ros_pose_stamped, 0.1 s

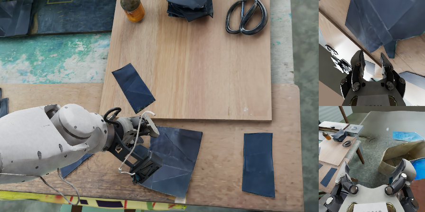R 453 -354 283, 93 23 -28, 24 -97 -1, 126. L 419 260 32, 26 -39 -88, -51 72 -47, 45. Camera 165 5 885, 34 24 -91, 8 -97 -23
right_pose: {position: {x: 0.4528, y: -0.3541, z: 0.2832}, orientation: {x: -0.795, y: -0.095, z: -0.594, w: 0.077}}
right_gripper: {position: 0.1262}
left_pose: {position: {x: 0.4192, y: 0.2596, z: 0.0323}, orientation: {x: -0.294, y: 0.924, z: -0.233, w: 0.068}}
left_gripper: {position: 0.0447}

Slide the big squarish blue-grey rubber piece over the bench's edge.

left_pose: {position: {x: 0.4196, y: 0.2590, z: 0.0238}, orientation: {x: -0.293, y: 0.925, z: -0.233, w: 0.069}}
left_gripper: {position: 0.0450}
